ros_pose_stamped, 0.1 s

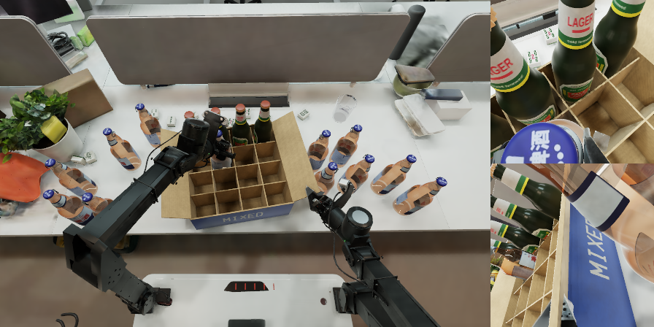R 305 -196 154, 84 49 -24, 9 -56 -82, 4. L 446 87 221, 68 -33 -66, -44 -90 0, 41. Camera -8 2 896, 48 0 -87, 0 -100 0
right_pose: {position: {x: 0.3054, y: -0.1962, z: 0.1536}, orientation: {x: -0.766, y: 0.186, z: -0.442, w: 0.428}}
right_gripper: {position: 0.0039}
left_pose: {position: {x: 0.4463, y: 0.0869, z: 0.2214}, orientation: {x: 0.886, y: -0.206, z: 0.404, w: 0.094}}
left_gripper: {position: 0.0406}

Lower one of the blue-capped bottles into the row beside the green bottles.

right_pose: {position: {x: 0.3055, y: -0.1962, z: 0.1536}, orientation: {x: -0.766, y: 0.185, z: -0.442, w: 0.428}}
right_gripper: {position: 0.0000}
left_pose: {position: {x: 0.4488, y: 0.0853, z: 0.2069}, orientation: {x: 0.883, y: -0.204, z: 0.411, w: 0.096}}
left_gripper: {position: 0.0000}
